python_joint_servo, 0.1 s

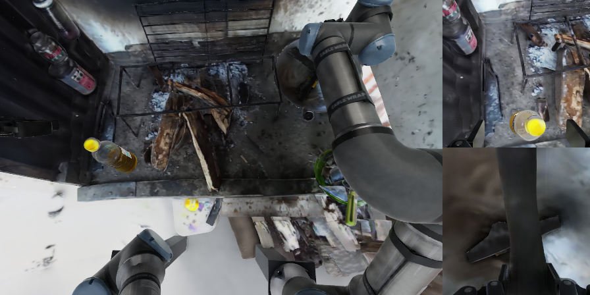R joints -90 -133 -60 -76 90 -37, 774 -410 117, 0 0 -100, 60 -80 0, 45. L joints -44 -60 -109 -82 70 45, 404 373 410, 47 -2 -88, -5 -100 0, 88. Camera 239 -52 813, 29 4 -95, 5 -100 -3
right.servo_j([-1.564, -2.327, -1.053, -1.329, 1.573, -0.645])
right.gripper.move(0.045)
left.servo_j([-0.769, -1.043, -1.908, -1.426, 1.217, 0.786])
left.gripper.move(0.088)

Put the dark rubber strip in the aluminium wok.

right.servo_j([-1.565, -2.334, -1.058, -1.320, 1.573, -0.646])
right.gripper.move(0.004)
